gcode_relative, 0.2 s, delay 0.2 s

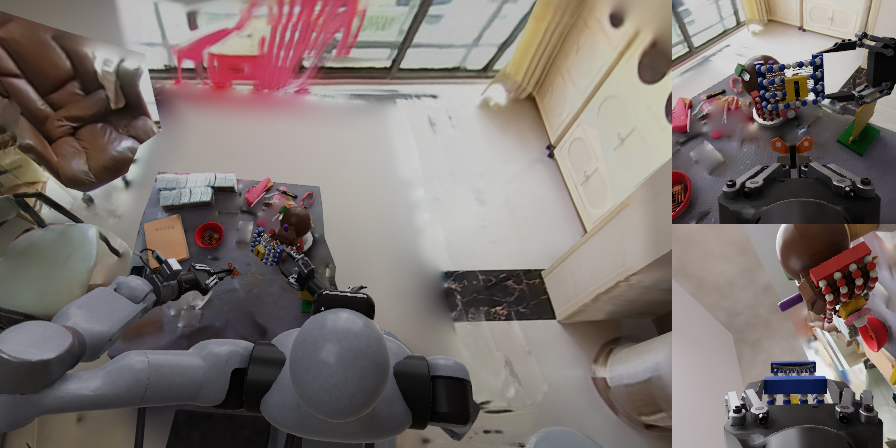R 379 193 241, 63 78 3, -31 29 -91, 71. L 310 337 253, 55 -48 -68, -71 -70 -7, 7. Camera -130 -1 1291, 52 3 -86, 8 -100 1

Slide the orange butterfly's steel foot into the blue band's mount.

T1 G91 G1 X0.8 Y-4.6 Z-1.8 A2.5 B4.3 C-0.8 S54.7
T2 G91 G1 X10.0 Y-17.3 Z6.7 A-3.1 B-0.5 C1.4 S0.0
